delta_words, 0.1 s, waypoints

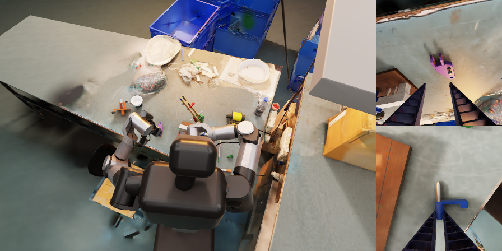R 68 1206 453, 18 98 2, 9 1 -100, 14. L -182 1130 594, 15 94 31, -84 -5 53, 43. Camera 1221, 1 87 49, 100 -1 0

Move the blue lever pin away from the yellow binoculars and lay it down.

R right 0 tipaway 0 close 14 L right 1 down 10 tipnear 7 ccw 11 tipleft 1 open 1
